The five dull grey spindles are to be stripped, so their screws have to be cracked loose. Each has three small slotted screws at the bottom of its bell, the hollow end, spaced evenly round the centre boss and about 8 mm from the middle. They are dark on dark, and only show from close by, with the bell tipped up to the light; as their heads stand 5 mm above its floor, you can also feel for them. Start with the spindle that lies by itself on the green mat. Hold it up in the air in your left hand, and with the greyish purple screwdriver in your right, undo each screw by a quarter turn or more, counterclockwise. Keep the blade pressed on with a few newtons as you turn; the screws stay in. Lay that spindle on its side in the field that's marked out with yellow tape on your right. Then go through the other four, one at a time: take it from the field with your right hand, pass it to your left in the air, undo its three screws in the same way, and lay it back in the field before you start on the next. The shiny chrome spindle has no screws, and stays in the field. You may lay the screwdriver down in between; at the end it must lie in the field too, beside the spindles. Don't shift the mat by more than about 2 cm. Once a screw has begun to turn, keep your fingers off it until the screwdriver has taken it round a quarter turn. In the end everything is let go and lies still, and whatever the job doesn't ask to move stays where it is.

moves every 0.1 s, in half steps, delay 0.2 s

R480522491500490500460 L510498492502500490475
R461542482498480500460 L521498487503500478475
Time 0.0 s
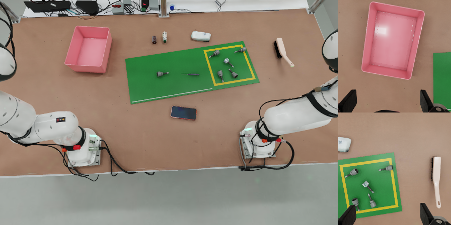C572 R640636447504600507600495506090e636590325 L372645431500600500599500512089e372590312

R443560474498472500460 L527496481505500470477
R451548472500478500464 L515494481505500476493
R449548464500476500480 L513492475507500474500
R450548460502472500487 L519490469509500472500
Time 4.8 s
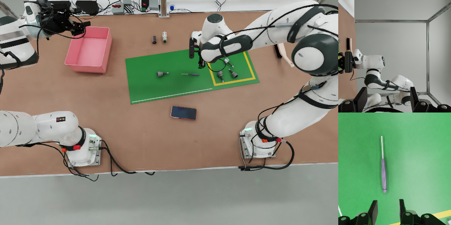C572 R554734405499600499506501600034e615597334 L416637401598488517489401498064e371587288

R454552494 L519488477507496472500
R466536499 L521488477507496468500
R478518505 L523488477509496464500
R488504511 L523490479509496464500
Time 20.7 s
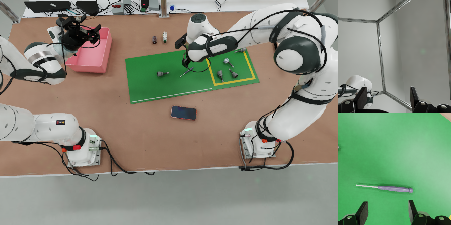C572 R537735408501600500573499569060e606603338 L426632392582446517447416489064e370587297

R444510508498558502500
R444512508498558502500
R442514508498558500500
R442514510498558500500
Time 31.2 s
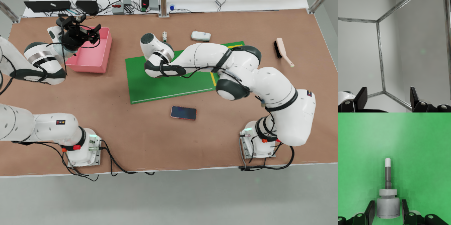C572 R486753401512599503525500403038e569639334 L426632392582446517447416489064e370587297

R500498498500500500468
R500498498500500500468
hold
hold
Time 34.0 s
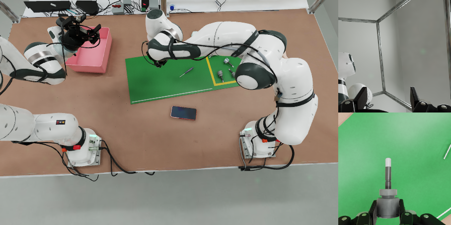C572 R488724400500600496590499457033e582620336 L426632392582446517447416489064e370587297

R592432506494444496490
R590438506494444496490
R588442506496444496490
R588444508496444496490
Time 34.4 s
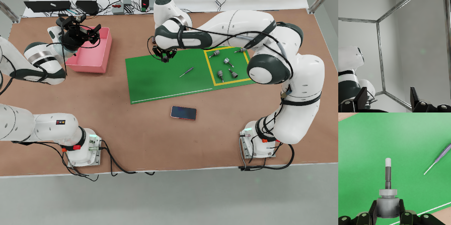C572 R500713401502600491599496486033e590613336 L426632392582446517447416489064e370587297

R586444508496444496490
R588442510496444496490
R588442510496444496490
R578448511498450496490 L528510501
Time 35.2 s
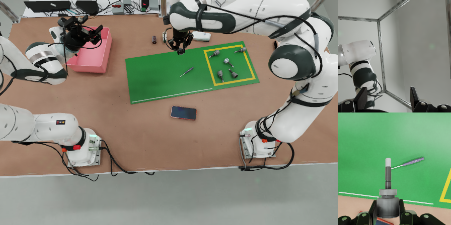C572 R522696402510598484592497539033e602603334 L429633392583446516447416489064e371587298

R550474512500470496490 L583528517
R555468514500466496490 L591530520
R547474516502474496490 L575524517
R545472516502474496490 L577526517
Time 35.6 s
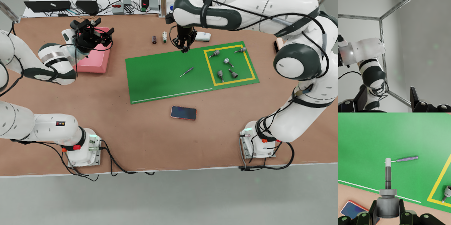C572 R527691402512598483585498552033e604601333 L440637392583446515447416490064e373588302

R547470514502470496490 L581528519
R551466514500466496490 L591532520
R543472516502474496490 L577526517
R539470516502474496490 L581528517
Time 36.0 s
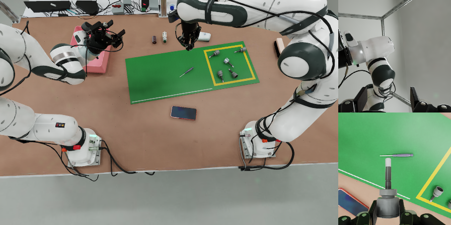C572 R533687402515597482577500564033e606599332 L451641393583446515447416490064e375589307

R537468516502470496490 L583530519
R539464516502466496490 L593534520
R531470517504474496490 L577528517
R529468519504474496490 L581530517
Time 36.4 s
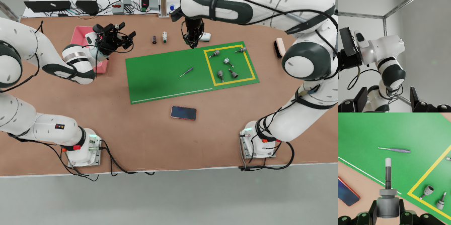C572 R539682402518597482566502575033e609598331 L464645394583446515447416490064e379591313

R527466521504470496490 L583532517
R527462521504466496490 L593534518
R521468523504474496490 L579528515
R515466523506474496490 L583530516
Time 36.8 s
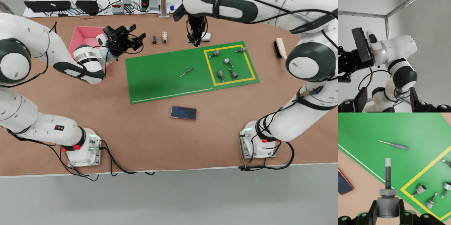C572 R542677402521596483554503584033e610596329 L475649395583446515447416490064e382593319

R513464525506470496490 L585532518
R513460525508466498490 L595534518
R511466524508474498490 L579530515
R509462522508474498490 L583532516
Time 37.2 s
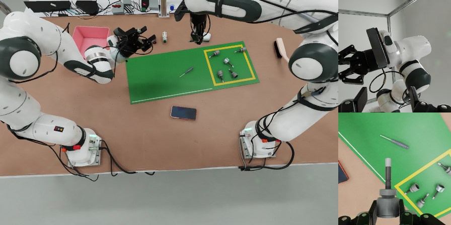C572 R543674402522596485543504590033e611596328 L485652396583446515447416490064e385596324

R507460522506470496490 L587534516
R505458524506466496490 L597536516
R503466524506474496490 L582530513
R501464526508474496490 L586530514
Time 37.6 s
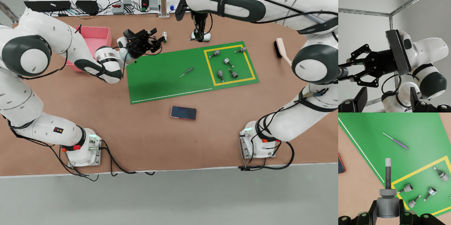C572 R544669402523597489530504595033e612595326 L496656397583446515447416490064e390600330

R501462526508470496490 L589534516
R499456526508466498490 L597536516
R499462524508474498490 L584530514
R497456522508468498490 L558522510
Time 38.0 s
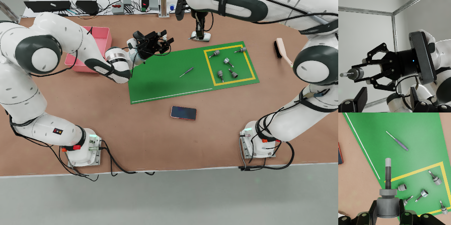C572 R544665402525597493516504599033e612594326 L507659399583446515447416489064e394604335

R495448524508458496490 L534516507
R483448521508454496490 L518510507
R473450519508452496490 L514506505
R455472514508468496490 L512506502
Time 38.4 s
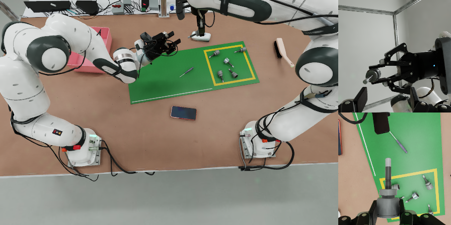C572 R543659402525597497497503600033e612594324 L514662400582445515446416490064e398609339

R447492514508482496490 L512506502
R443506514506492496490 L512506499
R455510522506496496490 L510504496
R459514528506498496490 L506502498
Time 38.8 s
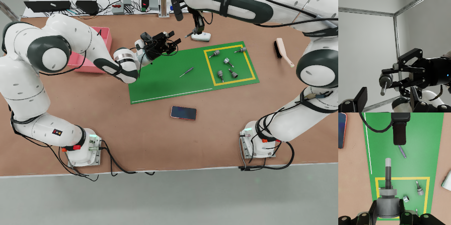C572 R537655400524597502481503598033e611594324 L515662400582445516447416489064e398609339

R463512528508502496490
R465510527508502496490
R465506525508504496490
R467504523508504496490
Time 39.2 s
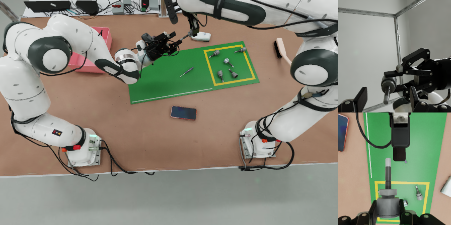C572 R532658399524597502478504598033e608596326 L516662400582446517447416489064e399609339

R469504525508504498490
R469506525508504498490
R471506525510506498490
R475504525510506496490
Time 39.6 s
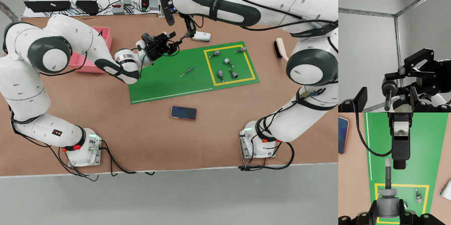C572 R529658399524597502478504597033e606597327 L516663400582446517447416489064e399609339

R479502525510506496490
R483500525508506496490
R487500525508506498490
R489498528508504498490
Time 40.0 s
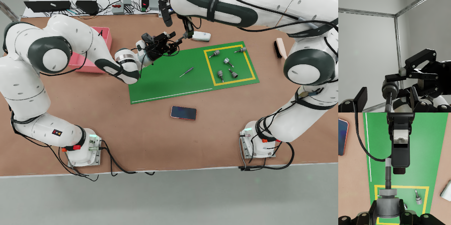C572 R527659399525597502478504598033e605598327 L516663400582446517447416489064e399609339

R489498528508504498490
R489500524508504498490
R491502516
R496502508
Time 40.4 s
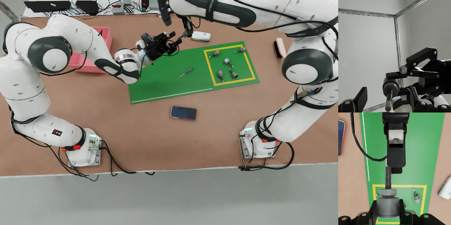C572 R527659400525597504479502598033e604599328 L516663400582446517447416489064e399609339

hold
hold
R504496498
R504498498
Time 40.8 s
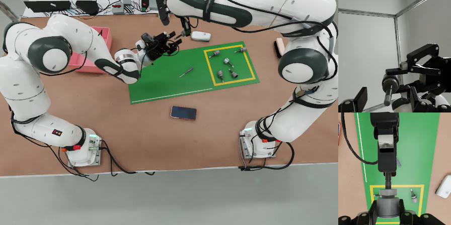C572 R525659402526596505480500598033e603600329 L516663400582446517447416489064e399609339

R504500498
R504500498
R504500498
R504500498
R504500498
R504500498
R504500496
R504500496
R504500496
R504500498
R504500498
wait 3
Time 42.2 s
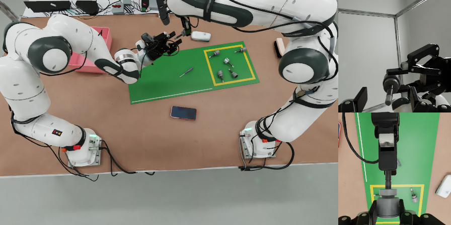C572 R526659402526596505480500598033e603600329 L516663400582446517447416489064e399609339

hold
hold
hold
R486512505
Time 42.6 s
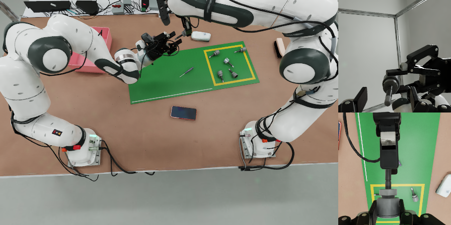C572 R526659402526596505480500598033e603599329 L516663400582446517447416489064e399609339

R478522509
R476522509
R468526507
R464526506
R462524504
R466518507
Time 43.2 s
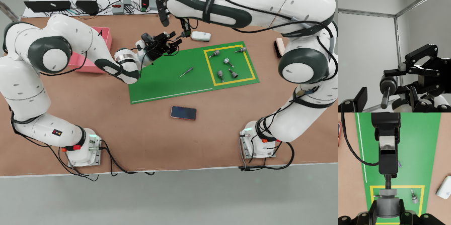C572 R525661402526596505480500598033e603600330 L516663400582446517447416489064e399609339

R466514507
R464512506
R462512506
R460512506
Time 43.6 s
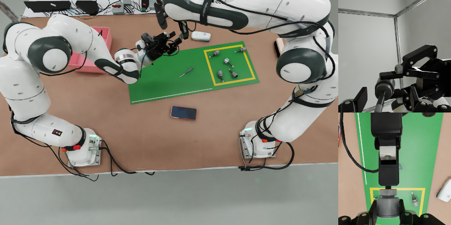C572 R523664401526596505479501598033e601601330 L516662400582446517447416489064e399609339

R462512506
R466510509
R470506509
R474504511
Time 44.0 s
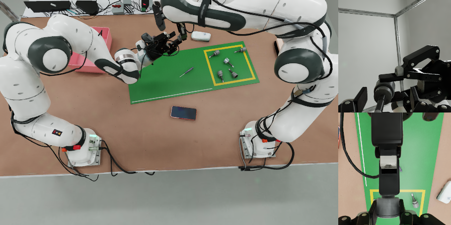C572 R521665401526596505479501598033e601602331 L516663400582446517447416489064e399609339

R476502511
R476502509
R476504509
R478502509
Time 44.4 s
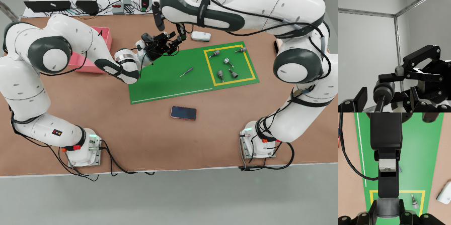C572 R521665401526596505479501598033e600602331 L516663400582446517447416489064e399609339

R484500507
R492494506
R500490502
R504490500
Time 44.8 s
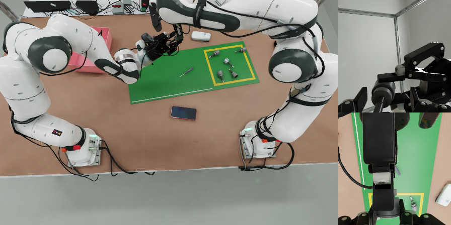C572 R517667402526596505480500598033e598604332 L515663400582446517447416489064e399609339

R504494498
R504498496
R504500496
R504500496
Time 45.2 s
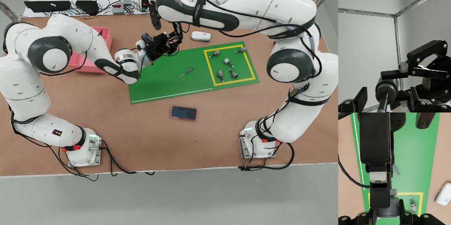C572 R517666402526597505480500598033e597605333 L516663400582446517447416489064e399609339

R504500496
R504500496
R504500496
R504500496
R504500496
R504500496
R504500496
R504500496
R504500498
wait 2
L500500500500500500460
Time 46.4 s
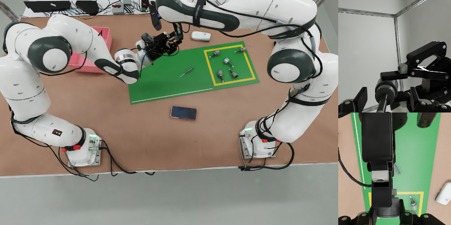C572 R518666402526596505480500598033e597605333 L516663400582446517447416489064e399609339

L500500500500500500460
R496502500 L500500500500500500460
R496502500 L500500500500500500460
R498504500 L500496498500500498468
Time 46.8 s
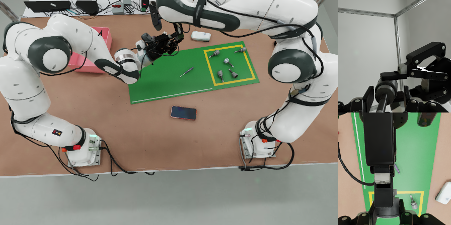C572 R518665402526596506480500598033e598604332 L516663400583446517447416489032e399609339

R498504502 L500496500500500498468
R498504500 L500496500500500498468
R498504502 L500496500
R498504502 L500496500
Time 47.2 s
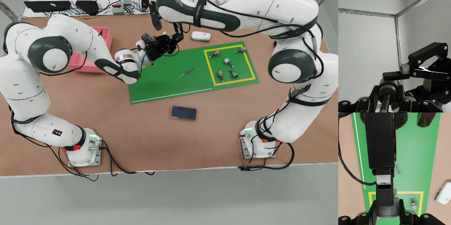C572 R518665402526596506480500598033e598604332 L516663400582446517447416489032e399609339

R498504502 L500496500
R498504502 L500496500
R498504502 L500496500
R498504502 L500496500
R498504502 L500496500
R498504502 L500496500
R500504502 L500496500
R500504502 L500496500
R500504502 L500496500
L500496500
L500496500
L500496500
R500502502498500500528 L500496500
R500502502500500500528 L500496500
R500502502500500500528 L500496500
R500502500500500500519 L502504502
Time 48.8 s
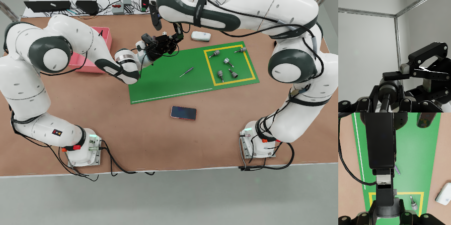C572 R518665402526597505480500598037e598604332 L515663400582445517446416490032e399609339

R498494498500498500505 L504514502498500506490
R496490496 L504516500498500506490
R496488494 L504516500498500506490
R496488494 L502512500
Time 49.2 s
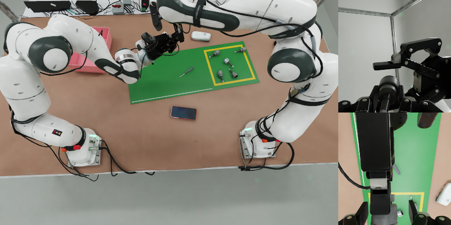C572 R518667402526596505481500598061e598604333 L515661400581443516444418489032e399609339

R496488496 L502508500
R498490498 L500504498
R500492498
R502496498
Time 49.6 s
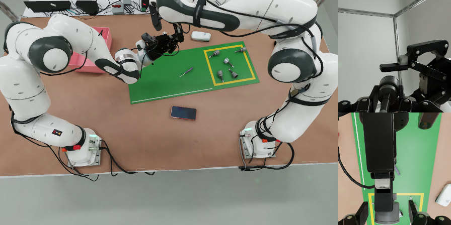C572 R517666402525597505480500598060e598604333 L516662400582445517446416489032e399609339

R516490501498502508500
R530482503495502516500
R540482506493500528500
R552484508493500534500
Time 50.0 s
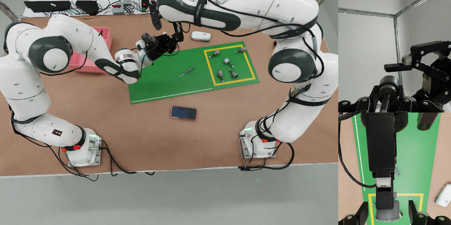C572 R517665402523597505480500598060e599603332 L516663400582445517446416490032e399609339

R550496504492502540500
R542508496492502544500
R534518491494502546500
R531524487494502546500
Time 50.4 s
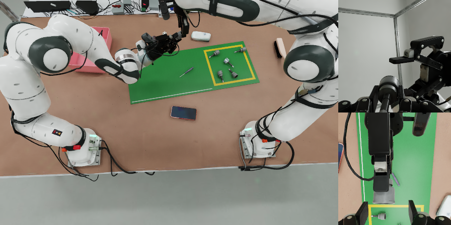C572 R520661404505600499479502598060e608597329 L516663400582445517446416490032e399609339

R529528487494502546500
R527528487492504546500
R524528489492504548500
R524526493492504548500
